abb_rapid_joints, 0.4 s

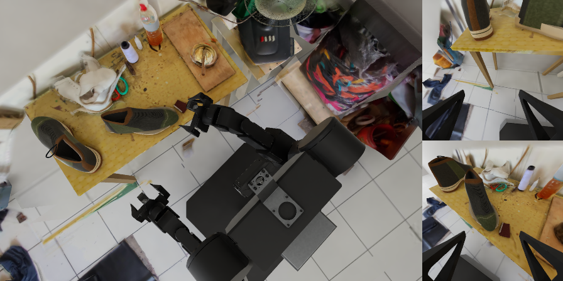R joints -3 0 18 -121 -6 6 65, 507 -44 132, 76 38 -53, 45 -89 0, 99. L joints -24 -10 6 119 3 2 -39, 423 289 21, 83 12 -54, 5 -99 -14, 99. Torso joints 80. Base. Camera 261 81 1106, 12 -12 -99, -71 -70 0
T_ROB_R: MoveAbsJ [-3.0,0.4,18.4,-120.7,-5.6,6.4,65.3], vmax, fine, tool0;
T_ROB_R: g_MoveTo 99.1;
T_ROB_L: MoveAbsJ [-24.2,-10.1,6.2,118.8,3.3,1.9,-38.9], vmax, fine, tool0;
T_ROB_L: g_MoveTo 99.4;
Set_torso [80.0];
Set_base [0.0,0.0,0.0];

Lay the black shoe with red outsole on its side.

T_ROB_R: MoveAbsJ [-3.1,0.4,18.4,-120.7,-5.6,6.4,65.3], vmax, fine, tool0;
Set_base [17.8,2.2,0.3];
